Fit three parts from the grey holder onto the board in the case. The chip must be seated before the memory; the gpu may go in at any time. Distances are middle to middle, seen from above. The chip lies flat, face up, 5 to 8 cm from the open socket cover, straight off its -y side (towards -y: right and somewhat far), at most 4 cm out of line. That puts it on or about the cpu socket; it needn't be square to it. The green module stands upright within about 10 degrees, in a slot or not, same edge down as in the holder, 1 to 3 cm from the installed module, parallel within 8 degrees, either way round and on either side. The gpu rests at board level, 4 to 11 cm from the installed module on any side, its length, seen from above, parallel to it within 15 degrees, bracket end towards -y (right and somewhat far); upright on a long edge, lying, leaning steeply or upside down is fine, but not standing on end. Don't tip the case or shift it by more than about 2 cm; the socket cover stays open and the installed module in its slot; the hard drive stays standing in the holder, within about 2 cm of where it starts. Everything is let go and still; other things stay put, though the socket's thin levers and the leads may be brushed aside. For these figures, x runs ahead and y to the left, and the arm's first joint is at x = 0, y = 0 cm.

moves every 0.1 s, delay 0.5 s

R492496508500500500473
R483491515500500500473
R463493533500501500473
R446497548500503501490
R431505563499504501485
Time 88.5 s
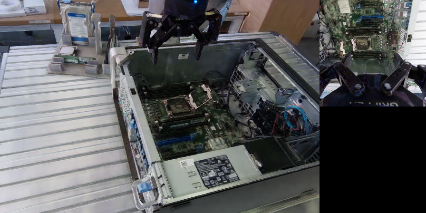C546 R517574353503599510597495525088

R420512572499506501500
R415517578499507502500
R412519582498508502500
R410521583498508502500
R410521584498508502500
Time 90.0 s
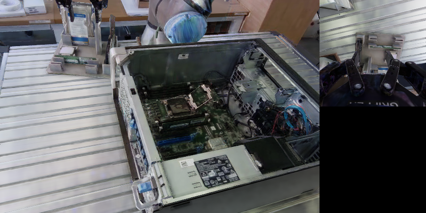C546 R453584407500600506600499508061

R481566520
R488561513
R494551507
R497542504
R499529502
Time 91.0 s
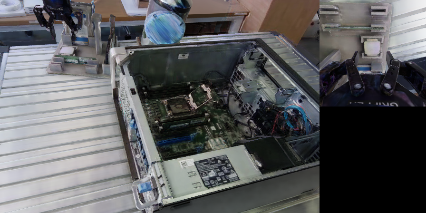C546 R433614426500600505600500504061

hold
hold
hold
hold
hold
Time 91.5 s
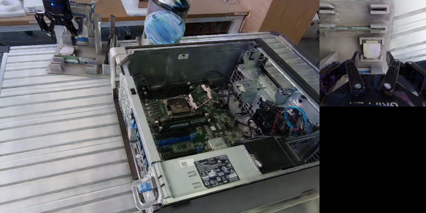C546 R433618426500600505600500504061

R501505501
R502510502
R502515502
R501518501
R501517501
R500516500
R500512500
R500509500
R500505500
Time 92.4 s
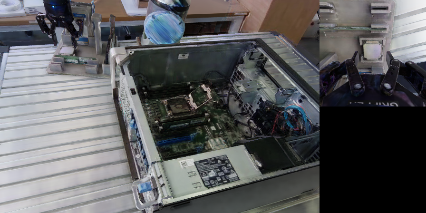C546 R433621426500600505600500504061

R500503500
R500501500500501500460
R500501500500501500460
R500500500500501500460
hold
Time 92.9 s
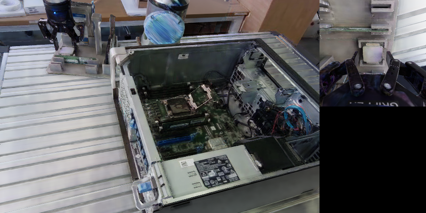C546 R433625426500600505600500504061

R500500500500500500460
R500500500500500500460
R500500500500500500460
R500500500500500500460
hold
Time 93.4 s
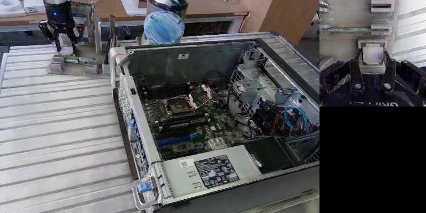C546 R433625426500600505600500504042

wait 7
R500495500
R500489500
R500478500
R499468500
R499449500500499500490
R499433500
R501416499500497500490
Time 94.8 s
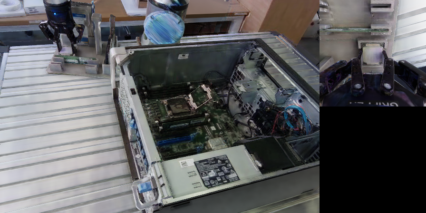C546 R433625426500600505600500503042

R504404497500495500490
R517401489500494501490
R529401482500493501490
R548416470500493501490
R562430461500493500490
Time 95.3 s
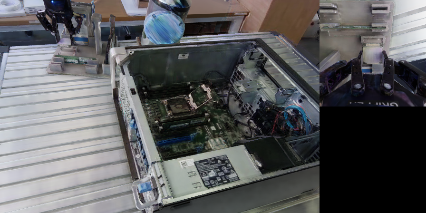C546 R433614426500600505600500504042

R577451452500493500490
R587467447500493500490
R594481443500493500490
R598489441500493501490
R601496440500493500490
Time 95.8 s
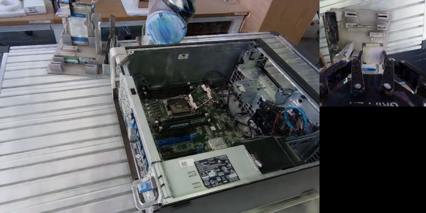C546 R439586422500600505600500510042

R603498439500492500490
R603499439500492500490
R604499439500492500490
R603501439500492500490
R602502439500493500490
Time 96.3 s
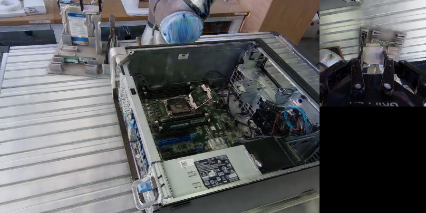C546 R468576405499600505598500517042

R596512442500494501490
R591522446500494501490
R579540454500496501490
R568555460
R551571471
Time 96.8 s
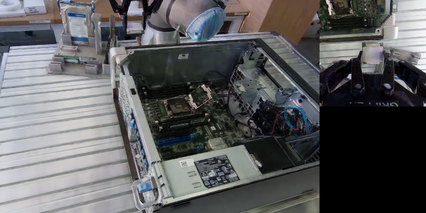C546 R498576386499600505597500525042

R537584480
R523583488
R514580494
R508568498
R504557500
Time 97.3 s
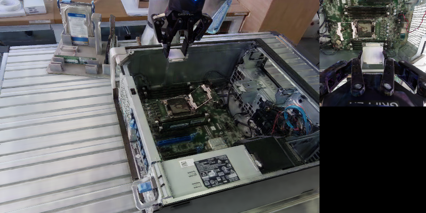C546 R522587372498600505596500530042

R502545501
R501536501
R501528500
R501522500
R501517500
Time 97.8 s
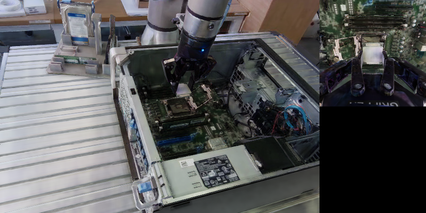C546 R527608369498600505595500530042

R501513500
R501509500
R501505500
R501503500500500500514
R501501500500500500511
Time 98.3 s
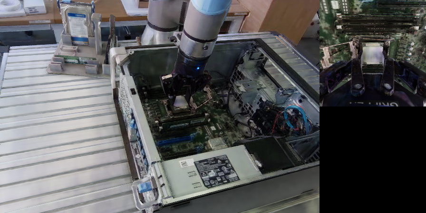C546 R528619369498600505595500530042

R501501500500500500511
R500500500499500500511
R500500500499500500510
hold
hold
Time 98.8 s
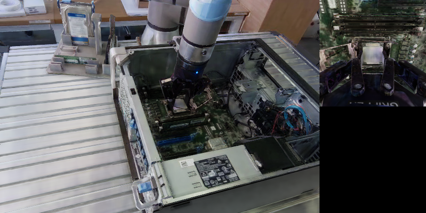C546 R528621369498600505595500530042

hold
hold
hold
hold
hold
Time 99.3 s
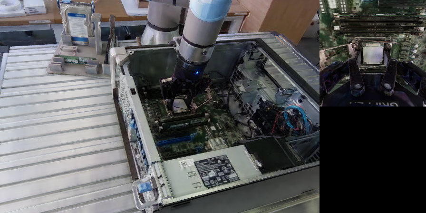C546 R528622369498600504595500530052

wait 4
R500493500
R500485500
R500468499500499500500
R500454499
R500431499500490499471
R500412500500482499471
R499400501499474499471
R497393502499468499490
R488397508499467499484
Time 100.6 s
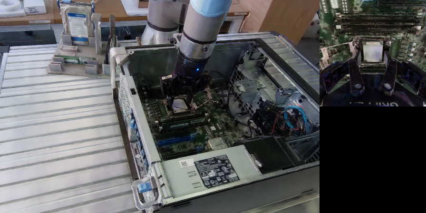C546 R528617369498600504595500530052

R480404513499466499500
R463422523499467499500
R448439530499467499500
R433465539499466499500
R422485544499465499500
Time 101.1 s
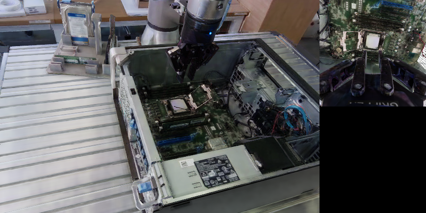C546 R527590369498600504586500551023

R412504550499463499500
R406517554499461499500
R402525557499460499500
R399529559499458498500
R395532560499457498500
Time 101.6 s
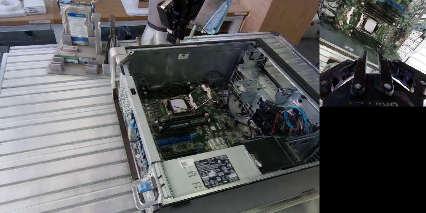C546 R513571376498600502564499577024

R392534562499456498500
R393540562499462499500
R394546562499469499500
R405556556499478499500
R419564549500487500500
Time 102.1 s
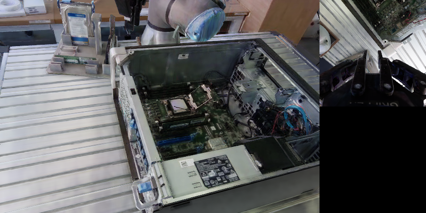C546 R485576391499600501530499595024

R439570538500493500500
R456574528500497500500
R472569519
R483563512
R491552507
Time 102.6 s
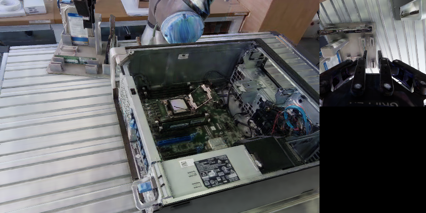C546 R455589406500600500499500600024

R496543503
R499530502
R500519501
R500511500
R500506500
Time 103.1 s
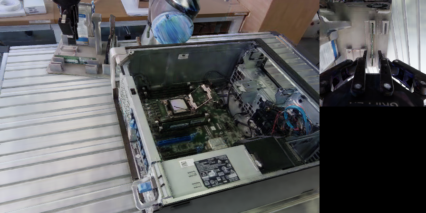C546 R444607413500600500496500600024

R500503500
hold
hold
hold
hold
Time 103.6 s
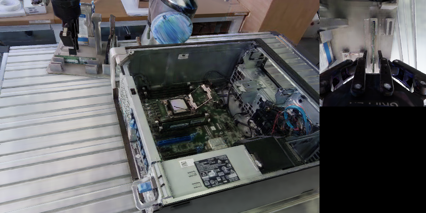C546 R443616413500600500496500600024

hold
R500504500
R500510500
R500515500
R500519500
R500518500
R500516500
R500512500
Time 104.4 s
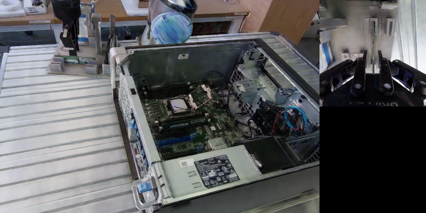C546 R443617413500600500496500600024

R500509500
R500506500
R500503500
R500502500500500500476
R500501500500500500476
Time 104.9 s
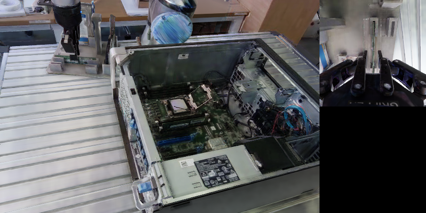C546 R444622413500600500496500600024

R500501500500500500476
hold
R500500500500500500488
hold
hold
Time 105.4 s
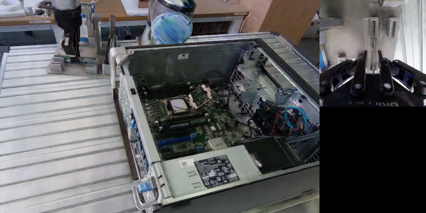C546 R444623413500600500496500600024

hold
hold
hold
hold
hold
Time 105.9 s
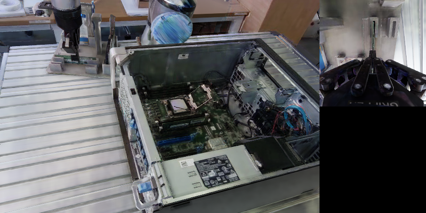C546 R444623413500600500496500600002

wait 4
R500494500
R500489500
R500477500
R499467500
R499447500
R499429500500499500499
R501410499500497500499
R503397498500495500499
R512397493500494501499
R520402487500493501499
R532417479500494501499
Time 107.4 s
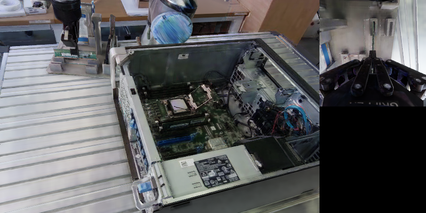C546 R444614413500600500496500600002

R541430472500494500499
R556449461500494500499
R569463453500494500499
R581479444500493500499
R590490438500493500499
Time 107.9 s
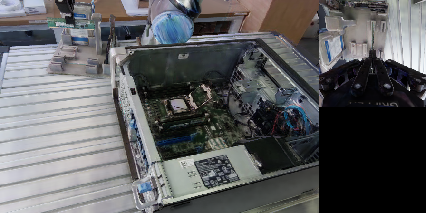C546 R446585412500600500491500600002

R596498434499492500499
R600502432499492501499
R602506432499492500499
R603507431500492500499
R603510431500492500499
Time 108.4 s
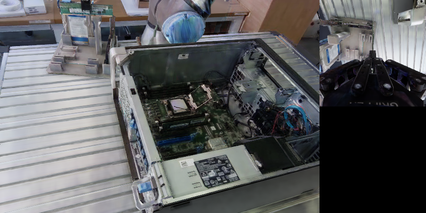C546 R465572398500600500484500599002

R603511431500492500499
R596520436500494500499
R589529441500495500499
R576546450
R564560457
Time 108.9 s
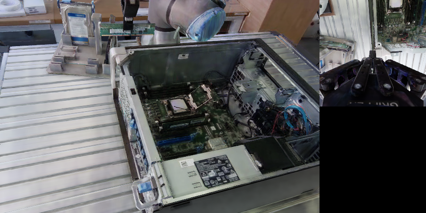C546 R492573380500600500477500597002

R548572468
R535581478
R522576487
R513569494
R507556498
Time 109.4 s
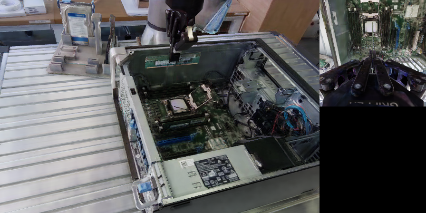C546 R519580362500600500471500596002

R504546500
R502536500
R502528500
R501519500
R501512501
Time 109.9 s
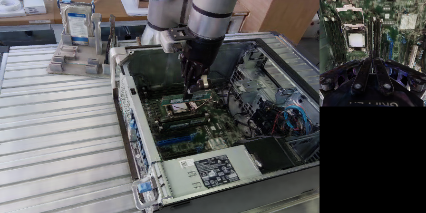C546 R529604355500600500470500595002

R501507501
R501504501
R501503500
R501502500
hold
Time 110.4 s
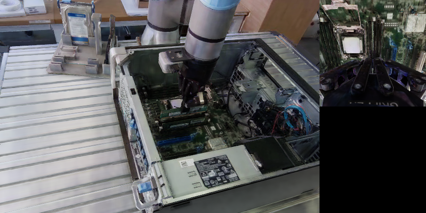C546 R530612355500600500470500595002

hold
hold
hold
hold
R499501500500501501498
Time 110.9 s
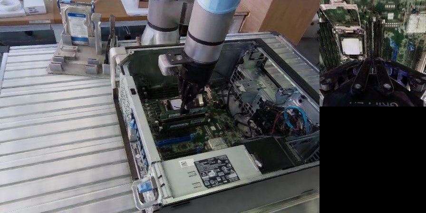C546 R530613355500600500470500595002

R498503500501501501498
R498504500
R499505500
R499505500
R499504500
R500503500
R500502500
R500501499
hold
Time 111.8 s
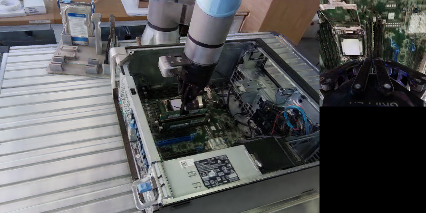C546 R530615355499600501471499596002

R500501498
R500500498
R500500498
R500500498
hold
R500500498
R500500498
R500501498
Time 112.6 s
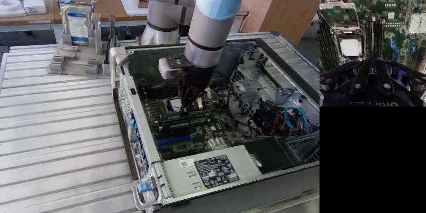C546 R530615355499600501471499596002

R499501499
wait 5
R498500500
R498501501
R497501502
R497502502
R497502502
R497503502
R497503501
